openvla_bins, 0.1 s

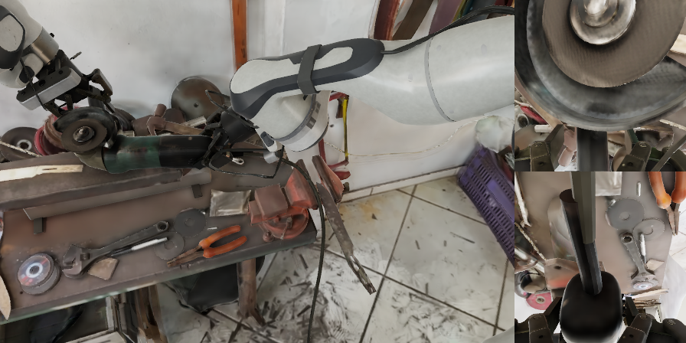R -130 -42 915, -71 43 56, 3 81 -59, 70. L -370 -129 964, 34 56 76, -89 45 6, 69. Camera 926, 0 -59 -81

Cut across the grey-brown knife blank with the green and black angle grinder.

128 128 128 128 128 128 91 128 129 129 128 127 128 201
